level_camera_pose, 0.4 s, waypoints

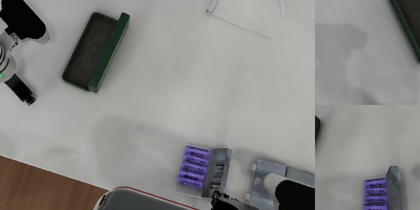R 115 959 54, -35 83 43, 87 46 -19, 9. L -272 998 271, 0 100 0, 67 0 -74, 50. Camera 1017, 0 97 23, 100 0 0
R529740263465583543587546481009 L432750318500600500567500426050

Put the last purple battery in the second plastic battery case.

R529740263465583543587546481003 L435743317500600500568500426039
